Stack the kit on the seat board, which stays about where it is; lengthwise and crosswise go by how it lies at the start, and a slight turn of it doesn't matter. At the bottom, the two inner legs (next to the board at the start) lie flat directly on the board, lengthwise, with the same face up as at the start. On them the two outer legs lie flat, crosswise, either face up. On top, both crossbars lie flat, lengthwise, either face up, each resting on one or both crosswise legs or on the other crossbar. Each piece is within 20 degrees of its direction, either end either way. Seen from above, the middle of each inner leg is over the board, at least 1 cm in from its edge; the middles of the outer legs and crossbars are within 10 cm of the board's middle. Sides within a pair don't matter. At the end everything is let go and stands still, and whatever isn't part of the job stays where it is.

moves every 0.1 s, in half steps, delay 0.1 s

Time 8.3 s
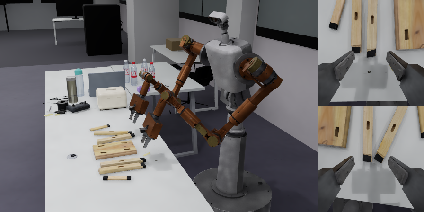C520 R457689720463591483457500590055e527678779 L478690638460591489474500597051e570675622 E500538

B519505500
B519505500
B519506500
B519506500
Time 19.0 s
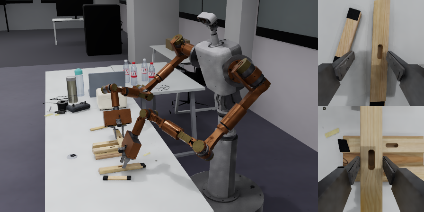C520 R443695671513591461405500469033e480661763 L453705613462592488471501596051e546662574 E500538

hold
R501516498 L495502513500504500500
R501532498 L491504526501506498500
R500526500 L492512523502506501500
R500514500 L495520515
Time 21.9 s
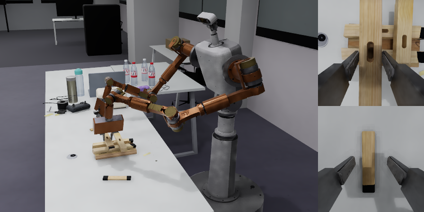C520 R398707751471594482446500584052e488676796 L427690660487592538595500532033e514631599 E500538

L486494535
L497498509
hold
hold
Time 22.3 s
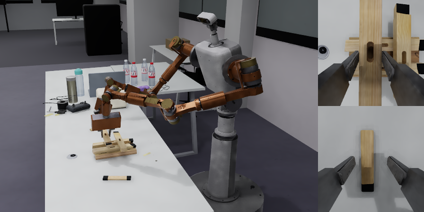C520 R398707751471594482447500585052e489676796 L424690667488592538595500530033e511626609 E500538

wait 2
R504512493 L500522500
R509522486 L500544500
R508528490 L503548499
R503532497 L502542501
R502524501 L500526500
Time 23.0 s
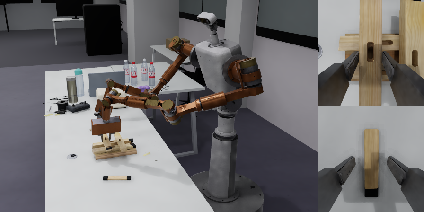C520 R398711749470594481446500584052e490677796 L424697666488592538595500530033e512628610 E500538

R502516501 L500512500
R500508500500498500466 L501506498502498501518
R501504498501498498466 L500504500502498501518
R500502500501500498485 L501480498501500498507e495488490
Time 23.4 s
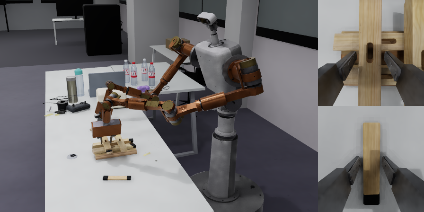C520 R398714749470594481446500584030e492677796 L424700667488591539595500530047e513629611 E500538

R500502500500500500491 L500454500
R500476500500500500492 L508446465498484499500
R500450500500500500492 L520452429498468499500
R503412491500504500490 L531486394498452499500
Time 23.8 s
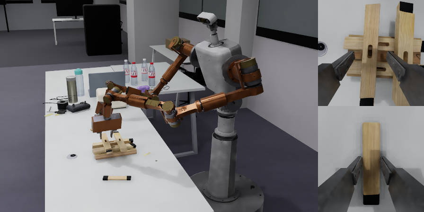C520 R400712749472594481446500584027e490676795 L425691663485591538592499538051e513629602 E500538

R506384481500508500490 L534516379497440497500
R523408438499510502490 L540520381497440497500
R541440398499512502490 L538522376497436497500
R555474375500510500490 L537522377497436497500e565552433
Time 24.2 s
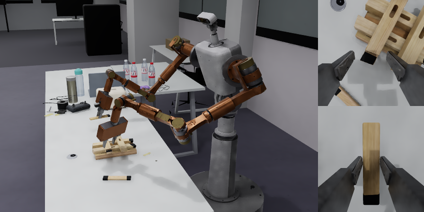C520 R402692741469594483452499588027e486672787 L432692639472592527567499574051e524639578 E500538

R554494371500512500490 L540522376497438497500e563548445
R557502369498512499490 L540522381497438497500
R557502369498510499490 L538522380497438497500
R557504369500510500490 L537536392497448497500
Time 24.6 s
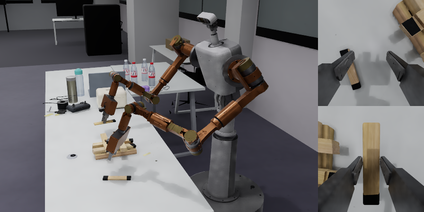C520 R414690714468594486461500592027e492670768 L440696613466593510525499597051e536648566 E500538

R557502369500510500490 L533550403497460497500
R556500373500510500490 L521552444498480499500
R554500377500508500490 L508546482e523526506
R542500409e501472458 L503526499e509516510
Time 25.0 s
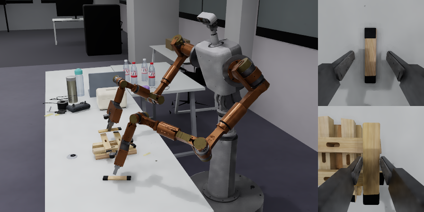C520 R426691688468594489468500595027e498664752 L446705597465594500501501600051e545653560 E500538

R530498438e490480480 L501508503
R512500470
R503500492
hold
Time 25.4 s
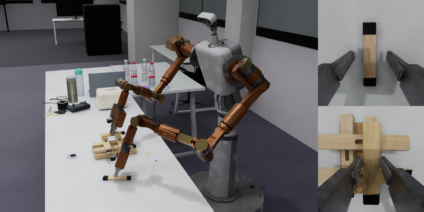C520 R431691676467594489468500595027e498660746 L447707597466594500501501600051e547655561 E500538

hold
R500516500 L501510498
R500532500 L499520496
R499526502 L499526497
R499514502 L500530500
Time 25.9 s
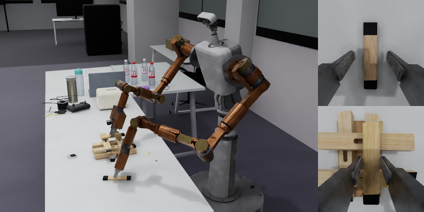C520 R431695676467594489468500595027e499661747 L446709596465594500501500600051e547655561 E500538

R499506502500502500519e487504513 L502524501
R500502500500502500519e483502513 L502516501
R497476503501500503507 L500508500500500500467
R499450502 L500504500500500500467
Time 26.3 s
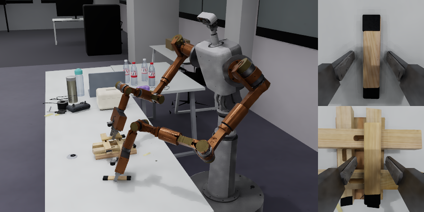C520 R431696675467594489469500595046e497662749 L446713596465594500501500600042e548656562 E500538

R491444544500500500539 L500502500500500500486
R485448588500500500539 L499500502500500500491
R479468617500500500519 L500480500500500500491
R477486628 L500458500500500500491
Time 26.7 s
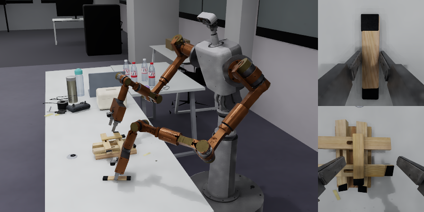C520 R429684687466593489468500595085e494663753 L446713596465594500501501600027e548656562 E500538

R479492630 L499424504500496500490
R480490620 L497396503500492500490
R486494590 L490394535500488500490
R491498558 L486408567500486500490e446482553
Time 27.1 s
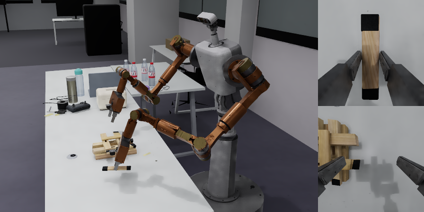C520 R425682713467594489469500595085e491669767 L446697597466594497496501600027e543652562 E500538

R494500530 L481446604502486501490e444496582
R499500508 L479480622501484503490
L480498626500486500490
L480502626500486500490
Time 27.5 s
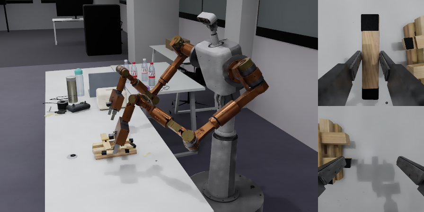C520 R424682718467594489469500595085e490671772 L442687618466594495484500599027e532650578 E500538

L480500626500484500490
L481502629500486500490
Re510500491 L481502623500488500490e472480613
Re510500489 L481500618500490500490e476474608
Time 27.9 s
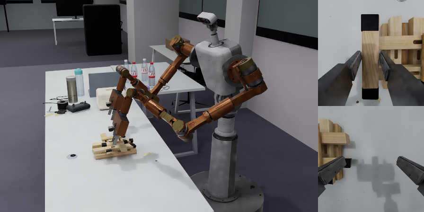C520 R424682718467594489469500595085e490671772 L438688644467594490472500596027e524647599 E500538

L487500587
L492498561
L497500528
L499498508
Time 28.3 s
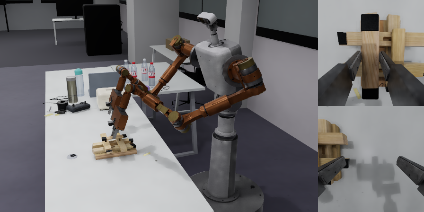C520 R423682719467594489469500595085e491671771 L436688661468594490470500595027e521643614 E500538

hold
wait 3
L500516500
L500534500
L500534500
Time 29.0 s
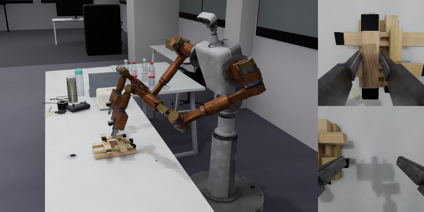C520 R424682719467594489469500595085e491671771 L435690661467594490470500595027e521643615 E500538

L502530501
L502520501e496494486
L500512500e491490482
L497506495497500501518
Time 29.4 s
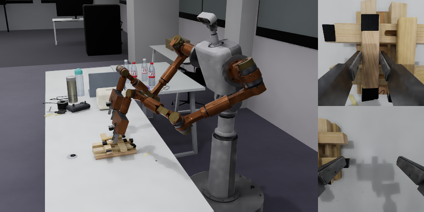C520 R424682719467594489469500595085e491671771 L436696661467594489470500595027e522644614 E500538

L501504498499500502518
L502478501500500500507
L501454498e481472487
L520440471500500500539e489484452
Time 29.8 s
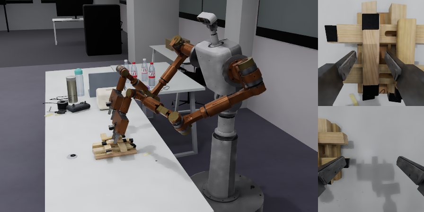C520 R424682719467594489469500595085e491671771 L436693661467594489469500595045e521644612 E500538

L543438436500500500539
L555460419500500500520
L561480407
L550492428
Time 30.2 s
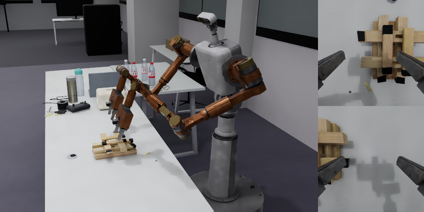C520 R424682719467594490469500595085e491671771 L444682648466593489470500595084e521643599 E500538

L531496453
L513498479
L504500493
hold
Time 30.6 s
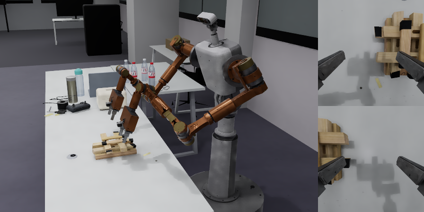C520 R424682718467594489469500595085e491671771 L450681640466593488469501595084e526647590 E500538

hold
hold
hold
hold
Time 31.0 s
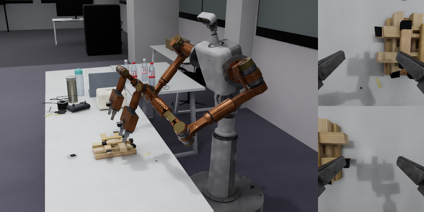C520 R424682718467594489469500595085e491671771 L450681639466593488469501595084e526647590 E500538

hold
hold
hold
hold
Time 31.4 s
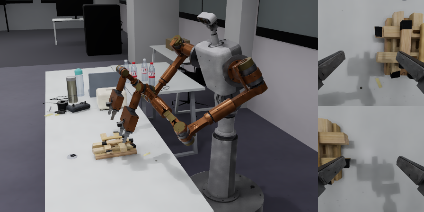C520 R424682718467594489469500595085e491671771 L450681639466593488469501595084e526647590 E500538

hold
hold
hold
hold
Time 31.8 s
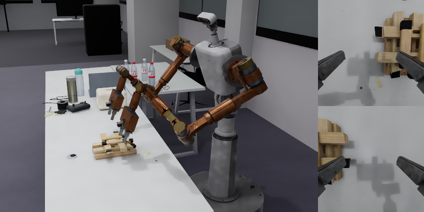C520 R424682718467594489469500595085e491671771 L450681639466593488469501595084e526647590 E500538

done
